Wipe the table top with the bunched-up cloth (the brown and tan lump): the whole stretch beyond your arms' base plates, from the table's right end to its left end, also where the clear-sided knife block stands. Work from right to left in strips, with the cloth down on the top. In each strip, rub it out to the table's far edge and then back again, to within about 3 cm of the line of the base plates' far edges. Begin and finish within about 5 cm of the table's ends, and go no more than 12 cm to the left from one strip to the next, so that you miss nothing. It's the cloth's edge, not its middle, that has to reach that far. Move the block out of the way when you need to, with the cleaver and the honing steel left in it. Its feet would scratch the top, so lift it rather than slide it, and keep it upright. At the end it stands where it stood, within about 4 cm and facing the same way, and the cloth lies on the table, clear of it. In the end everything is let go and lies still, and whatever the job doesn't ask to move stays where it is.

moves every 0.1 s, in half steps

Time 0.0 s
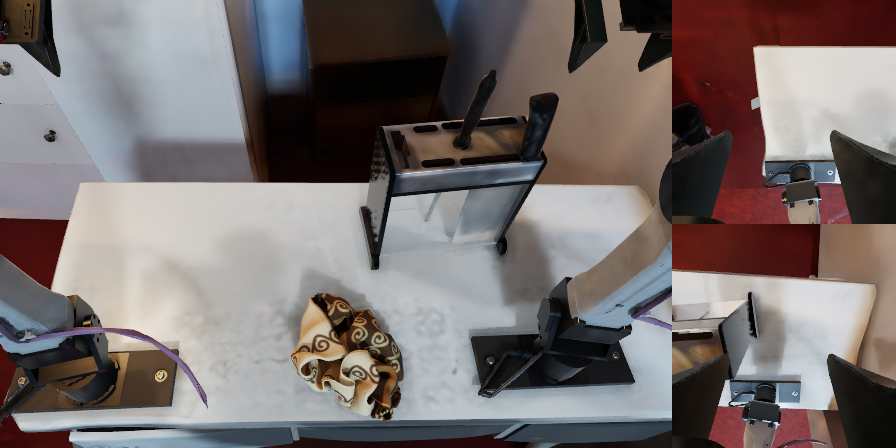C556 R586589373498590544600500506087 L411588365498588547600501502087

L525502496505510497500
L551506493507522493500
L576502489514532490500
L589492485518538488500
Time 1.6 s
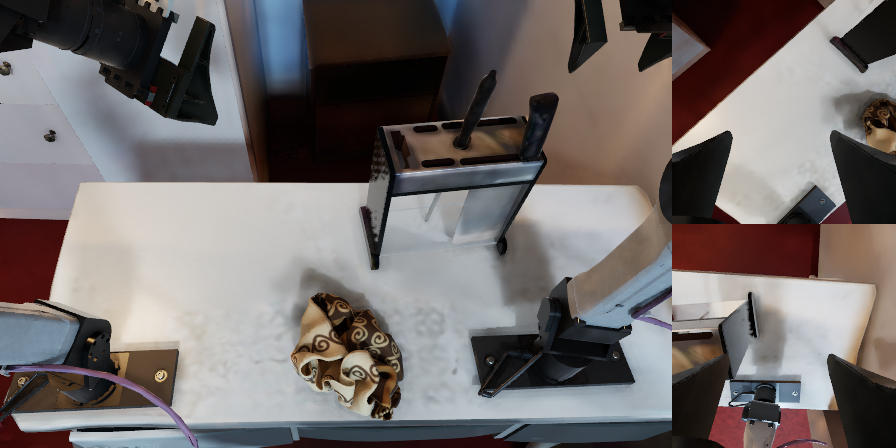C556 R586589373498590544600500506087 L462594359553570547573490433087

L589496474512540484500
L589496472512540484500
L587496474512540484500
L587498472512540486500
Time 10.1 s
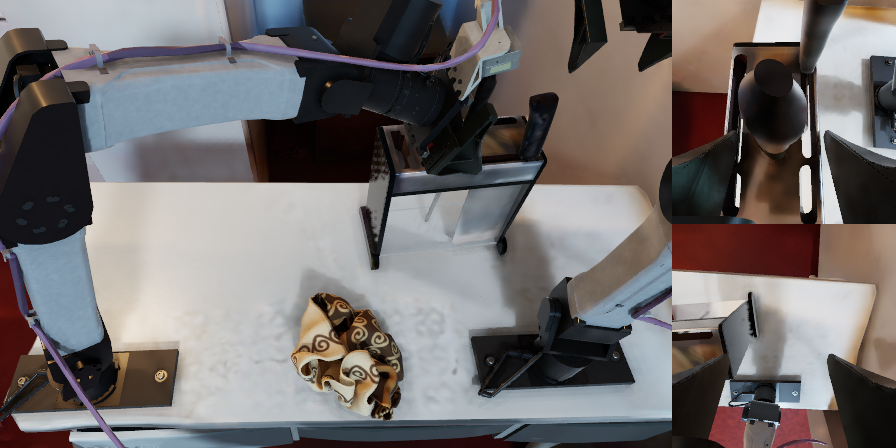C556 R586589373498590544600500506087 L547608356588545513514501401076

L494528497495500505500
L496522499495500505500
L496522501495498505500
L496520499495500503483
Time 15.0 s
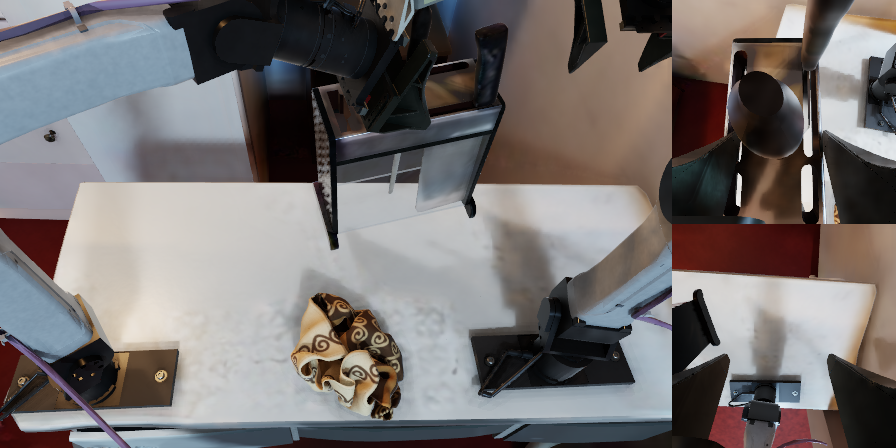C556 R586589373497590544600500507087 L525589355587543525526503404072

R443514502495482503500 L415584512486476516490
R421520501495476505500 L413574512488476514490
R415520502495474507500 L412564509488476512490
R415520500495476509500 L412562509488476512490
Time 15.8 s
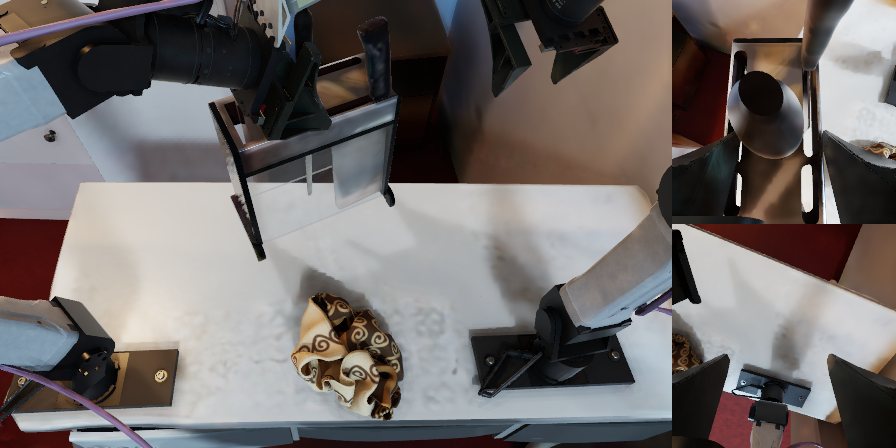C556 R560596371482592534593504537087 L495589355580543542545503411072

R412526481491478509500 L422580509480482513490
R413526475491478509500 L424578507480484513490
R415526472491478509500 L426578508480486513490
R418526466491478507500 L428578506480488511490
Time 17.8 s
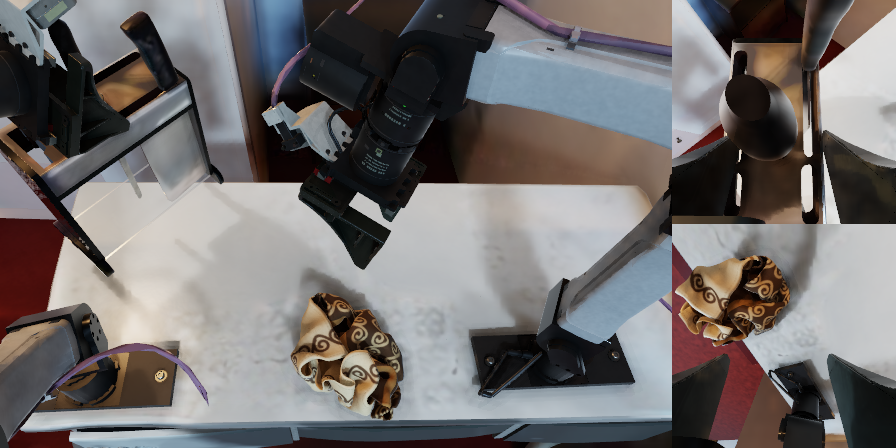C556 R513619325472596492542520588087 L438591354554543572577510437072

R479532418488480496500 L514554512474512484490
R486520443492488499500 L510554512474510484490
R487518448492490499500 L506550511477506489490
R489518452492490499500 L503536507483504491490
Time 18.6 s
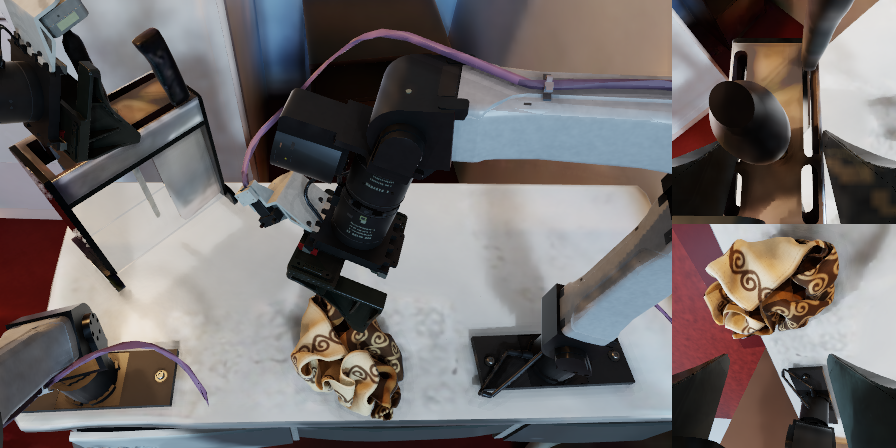C556 R511625309477596483528523593087 L439598356560547565574499433072

R492510469494496499500
R492510471494496499500
R494510475494498499500
R493510477494498499500
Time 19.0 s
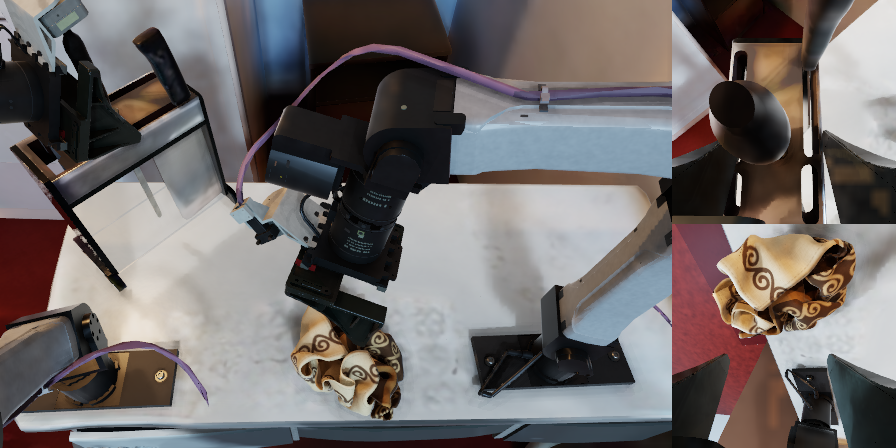C556 R511626306478596482525524594087 L439598356560547565574499432072

R494510475494498499500
R493510477
R494506483
R495504489
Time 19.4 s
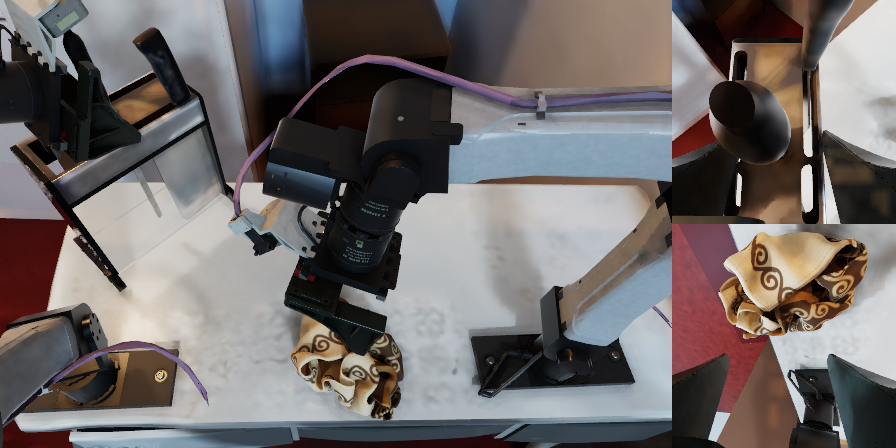C556 R510627304479596481523524594087 L439598356560547565574499432072

R495504491
R495504491
R495504491
R497502493
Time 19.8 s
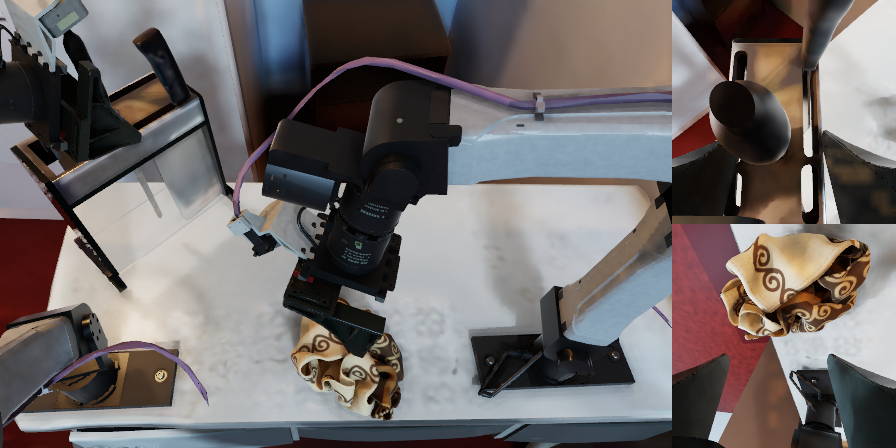C556 R510627303479596480524525594087 L439598356560547565574498433072

R497502495
hold
hold
hold
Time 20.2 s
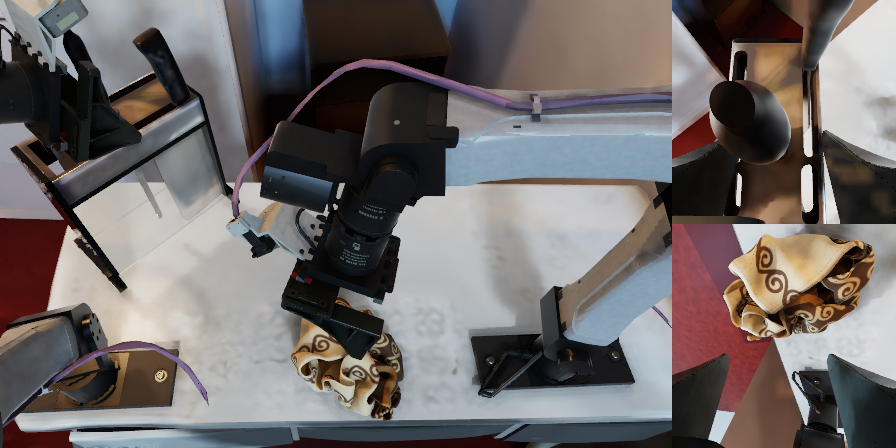C556 R510628303479595479524526593087 L439598356560547565574498433072

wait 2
R495524495497496490500
R489550490497494481500
R489548492496494483500
R489546492496494485500
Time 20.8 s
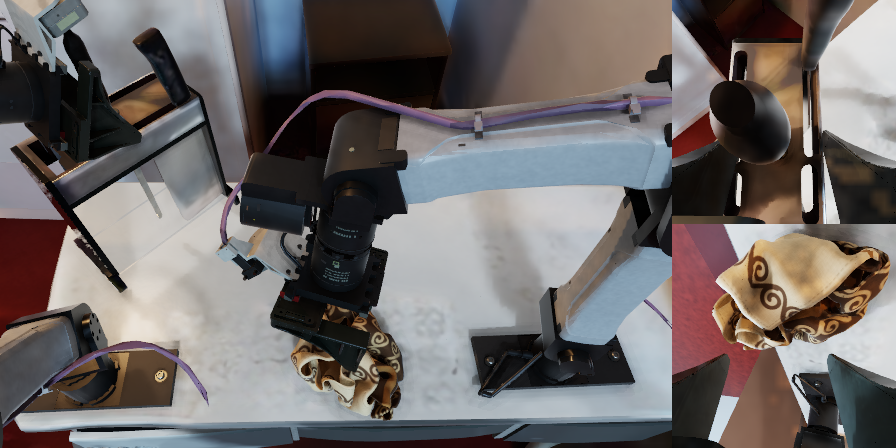C556 R508635302488597477525526593087 L439598356560547565574498433072

R491540493496494487500
R491544491496494485500
R491542491497494492500
R491536493
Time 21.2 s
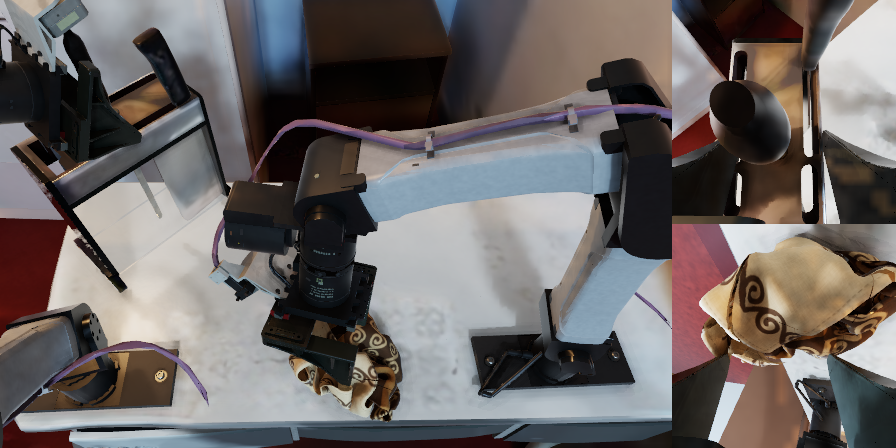C556 R507641299494596472525528593087 L439598356560547565574498433072

R496536497
R504536503505498495500
R505540505507500493500
R507544505507500493500
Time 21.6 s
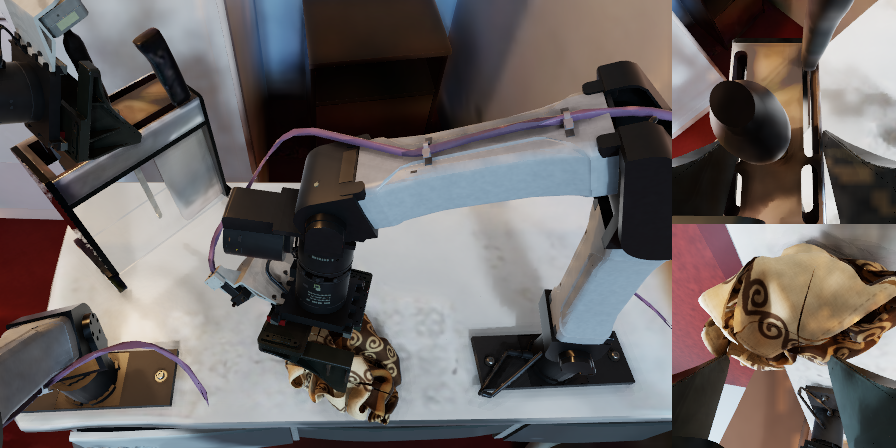C556 R506642298492595471524530592087 L439598356560547565574498433072

R507548505507498493500
R509548505507498491500
R511544506507498491500
R513540508507496491500
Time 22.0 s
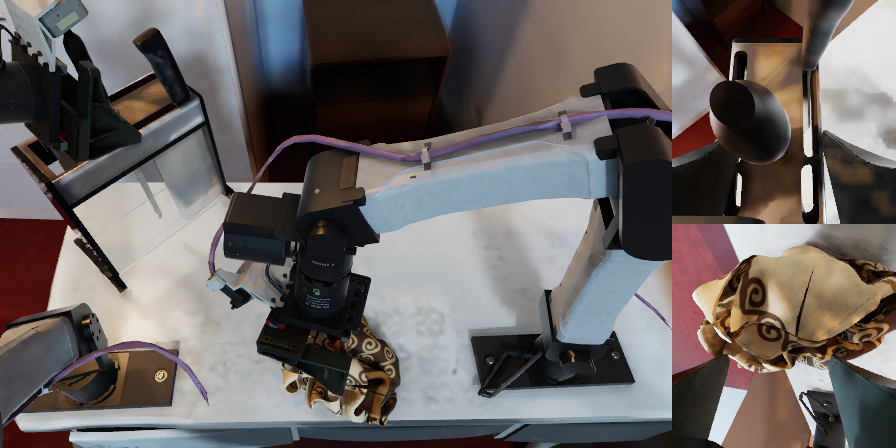C556 R505644297491595471525530592087 L439598356560547565574498433072

R513536508508496489500
R513534510508496489460
R513534510508496489460
R513534510507496491460
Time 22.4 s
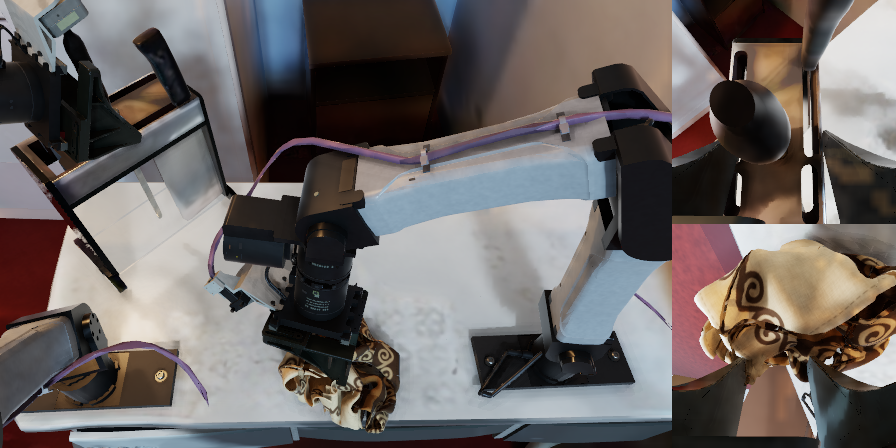C556 R505644296491595469524532591047 L439598356560547565574498433072

R514536516512498490460
R515536522514498490460
R516538529516498488464
R516538529516498488465
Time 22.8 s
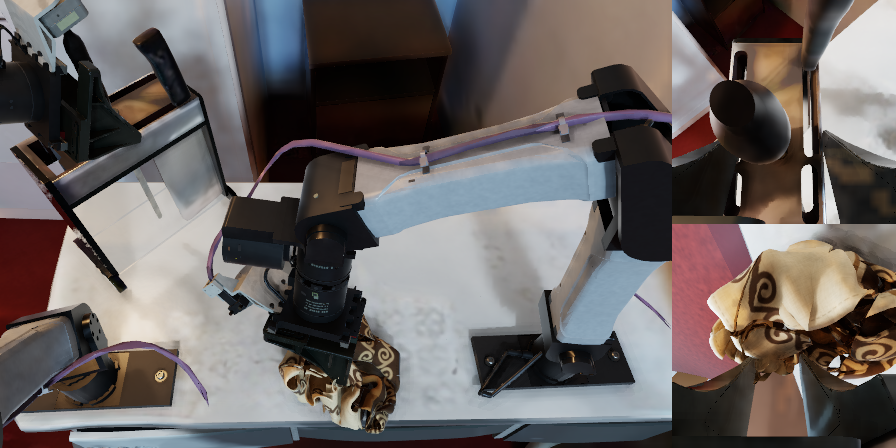C556 R505643295491594467524534591037 L439598356560547565574498433072

R516538529516498488465
R516536529516498488490
R516536529516498488490
R516536529518498490490
R516536529518498488490
R516536529516498488490
R516534531516498488490
R500500500500500500490
hold
R502500502
R501498504
R501496504
R501496504
R501496504
R501496504
R501496504
R501496504
R501496504
R501496504
R501496504
R501496504
R501496504
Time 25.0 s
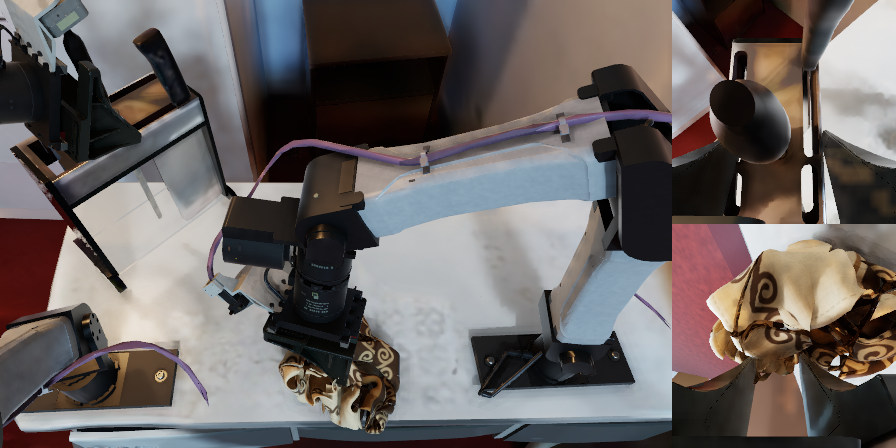C556 R505643294491594467525534591036 L439598356560547565574498433072

R497452518506500503490
R496410530507498505490
R494406554511510510490
R494422572512520516467
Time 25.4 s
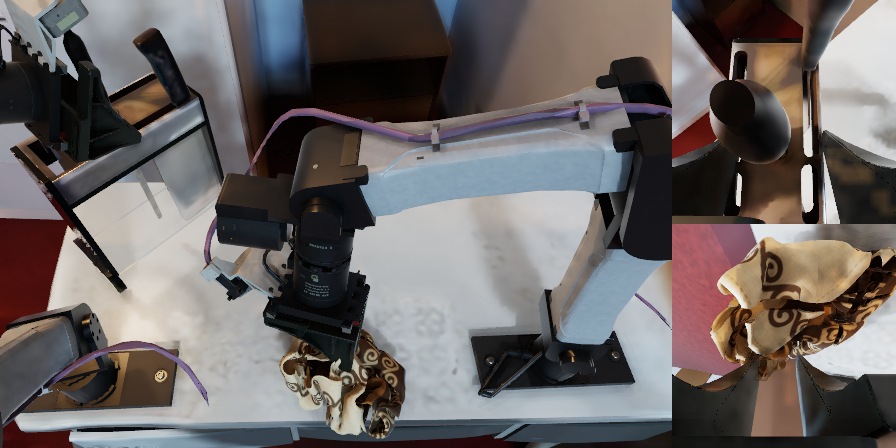C556 R506635297492594468528533590031 L439598356560547565574498433072

R512448585513528508470
R520460586514530504470
R500500500500500500470
R500500500500500500490
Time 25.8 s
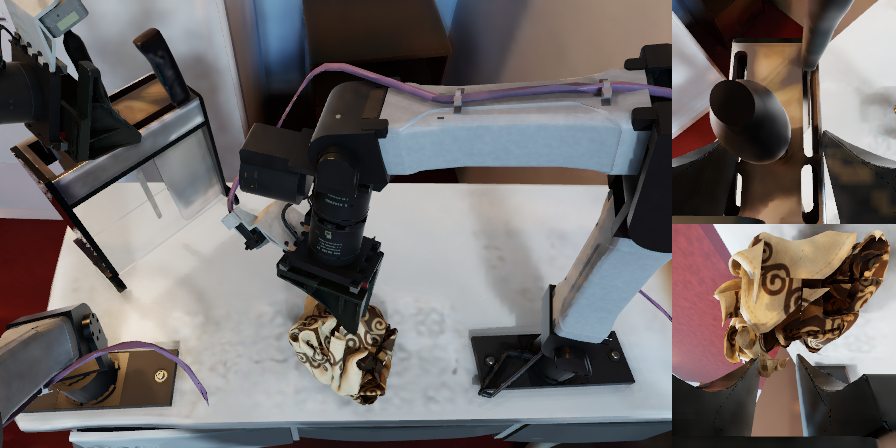C556 R508633305490595471537531588031 L439598356560547565574498433072

R503500494
R503498508
R505498509
R503498508
R503498508
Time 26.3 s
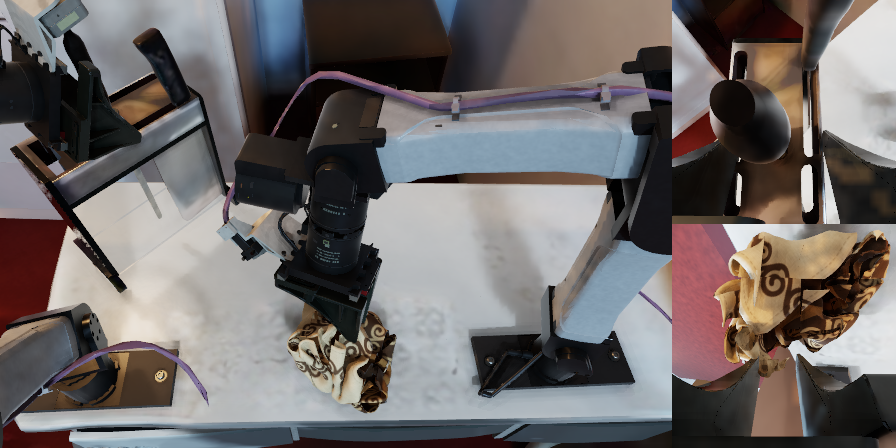C556 R508633304490595470536531588031 L439598356560547565574498433072

R503498508
R503498507
R504498503
hold
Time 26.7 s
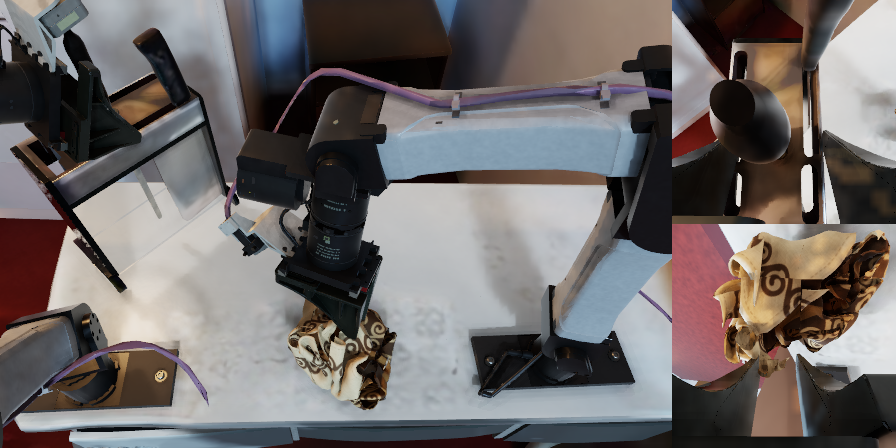C556 R508633304490595470537531587031 L439598356560547565574498433072

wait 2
R510490518502508500490
R519482537502516498490
R530472555504526499490
R535464566508530501490
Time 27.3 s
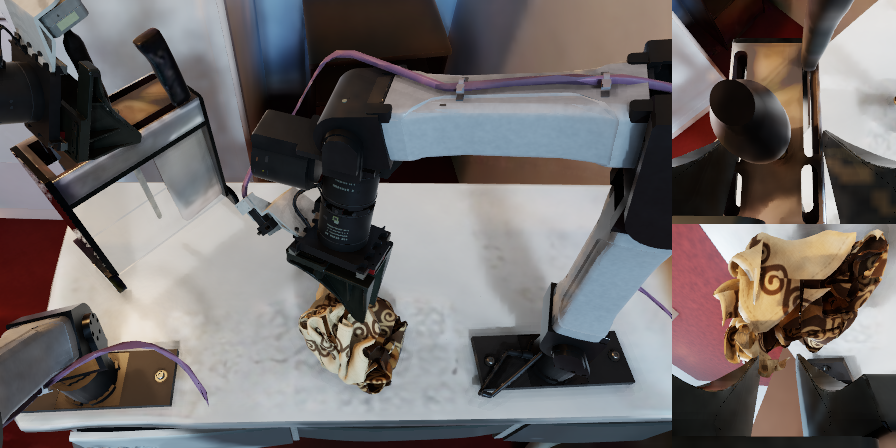C556 R511632311491595470547531583031 L439598356560547565574498433072

R541460567512530504490
R547464567514530504490
R556474563512530502490
R564482560510528501490
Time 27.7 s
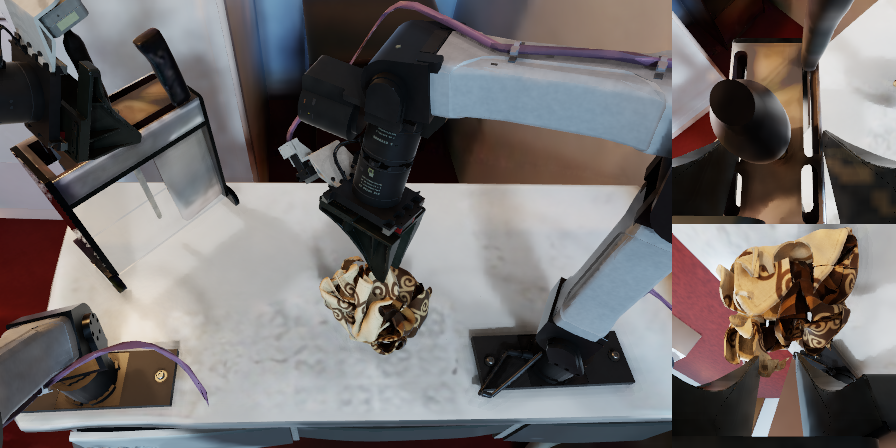C556 R519627321485596475562529573030 L439598356560547565574498433072

R569488554508524499490
R571490551508522501490
R574492549508520501490
R576492547510520501490
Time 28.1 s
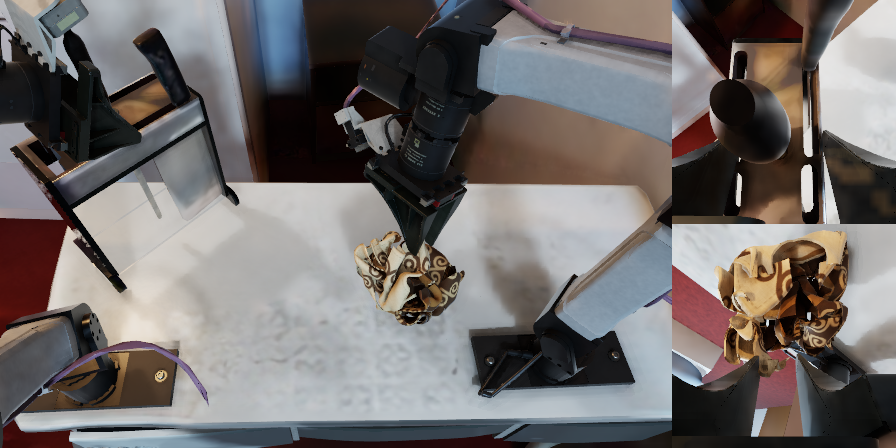C556 R531626330481596478574528561030 L439598356560547565574498433072

R576494545510518499490
R579494542510518499490
R581496538508516497490
R584496534508516497490
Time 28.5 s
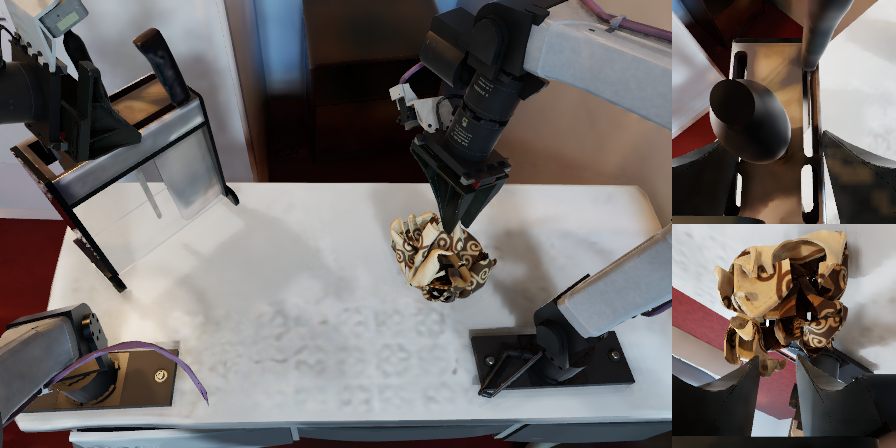C556 R543626337478596482583528548030 L439598356560547565574498433072

R585496530508514497490
R587496527508514497490
R588496523509512495490
R588498519509512495490
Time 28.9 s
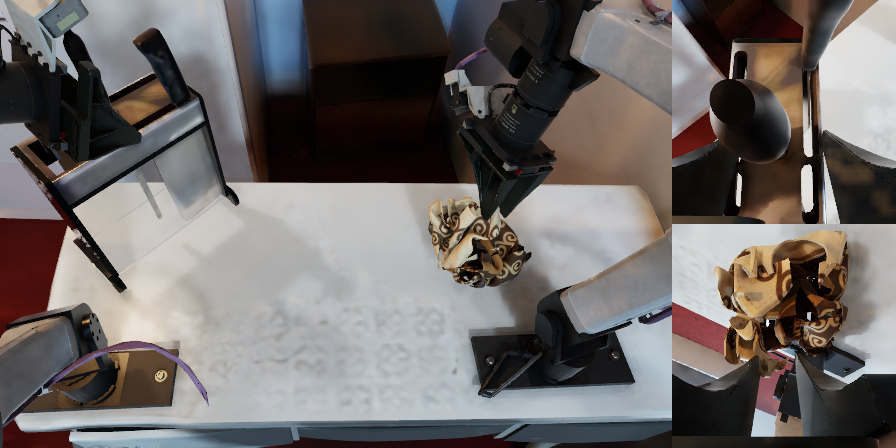C556 R557625342476596486590527535030 L439598356560547565574498433072

R589498513509510495490
R592498509509510493490
R592498503507510493490
R593498499507510493490
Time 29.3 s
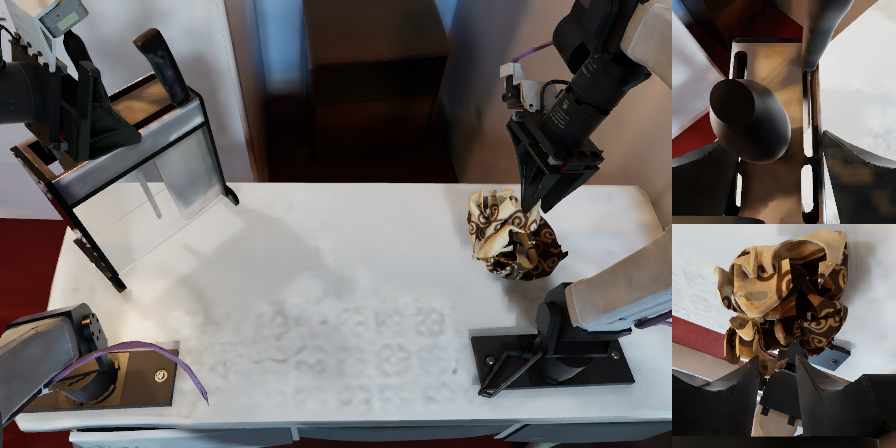C556 R571625344475597491594526523030 L439598356560547565574498433072

R592498493505510493490
R590498491505508493490
R589500485505504491490
R590500481505500491490
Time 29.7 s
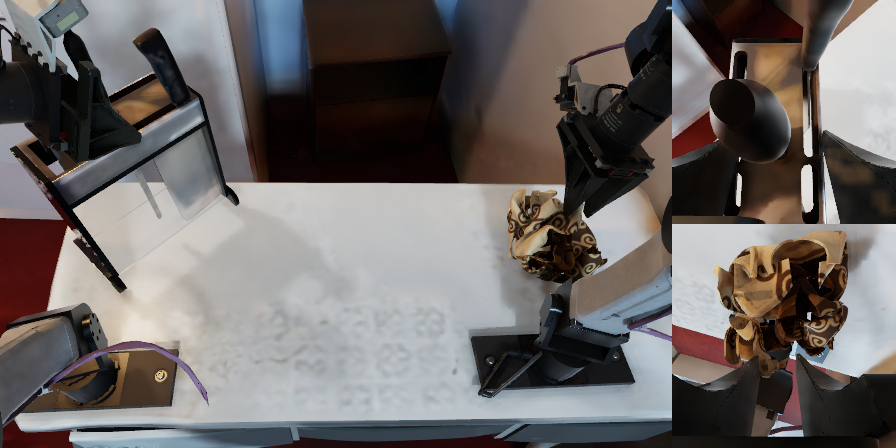C556 R585625343476597495596525512030 L439598356560547565574498433072

R591500475503498490490
R589500470501496490490
R589500468501496490490
R589500468501496490490
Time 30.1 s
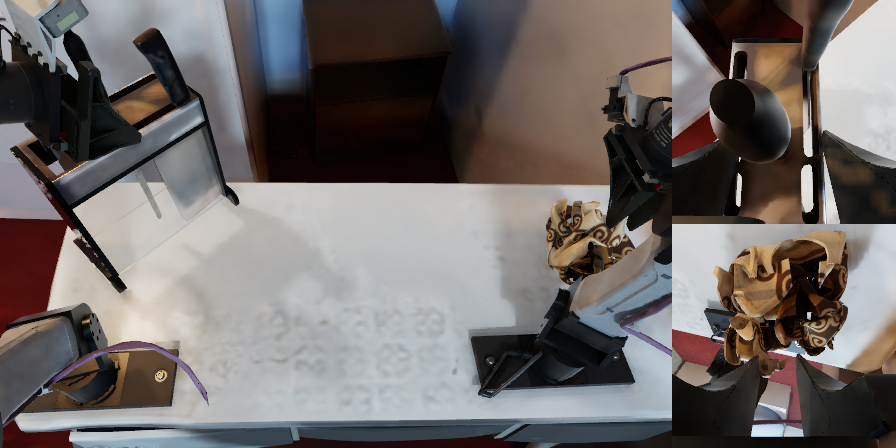C556 R599626338477597497597523505030 L439598356560547565574498433072

R591498469501496490490
R591496469501496490490
R591498471502496488490
R587502472502496488490
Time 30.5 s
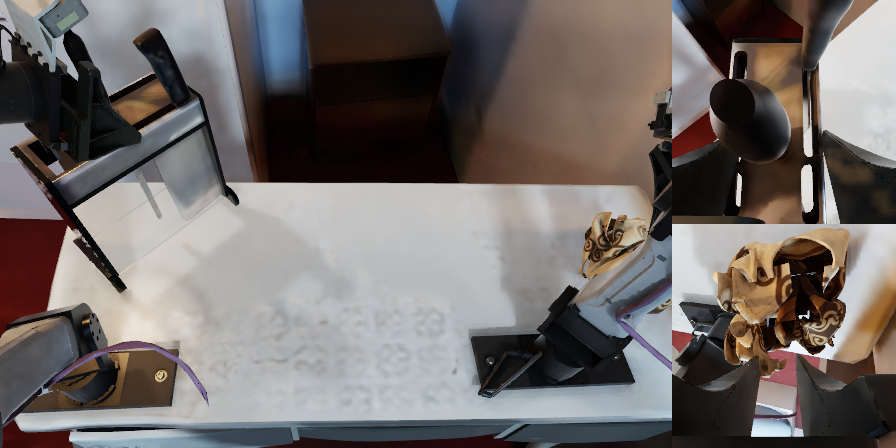C556 R611628332477597499597523499030 L439598356560547565574498433072

R563500483502492488490
R550510491500490488490
R545522496502490488490
R537520497501494490490
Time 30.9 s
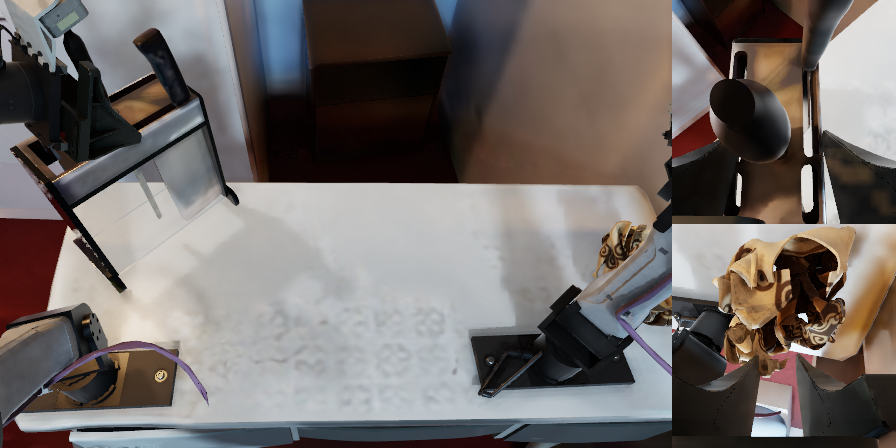C556 R615629330478598499598522502030 L439598356560547565574498433072

R533530497499496492490
R529538494497500493490
R525542492
R522538489
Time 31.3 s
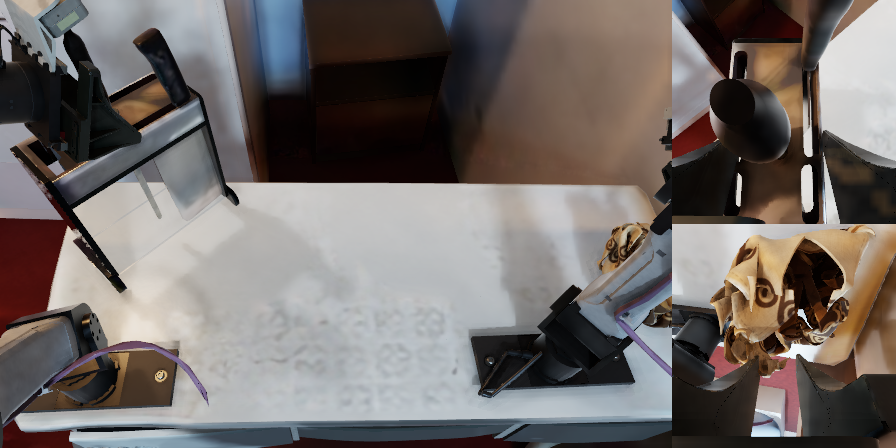C556 R617632330482598500598518504030 L439598356560547565574498433072

R520536491
R519534493
R519536493
R519536495
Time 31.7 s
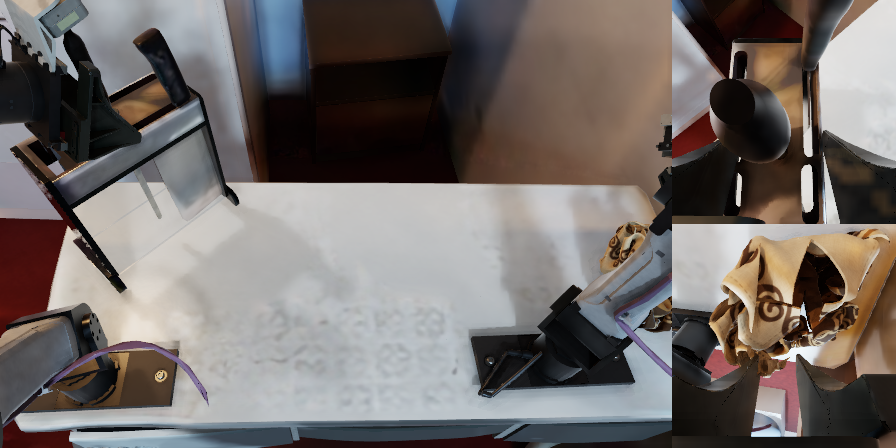C556 R617635330482598500598518504030 L439598356560547565574498433072

R519536495
R517532494
R517526494
R500500500500500500490
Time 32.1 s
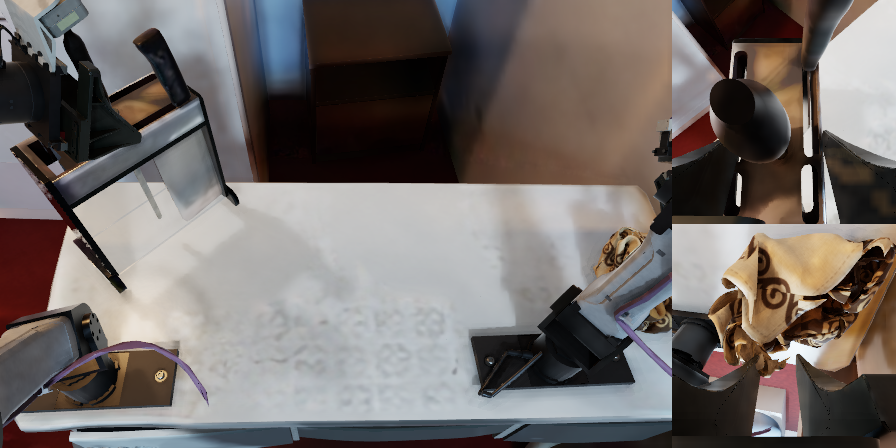C556 R617637329482598499598518503030 L439598356560547565574498433072

R500500500
R502490500
R504490503
R506492503
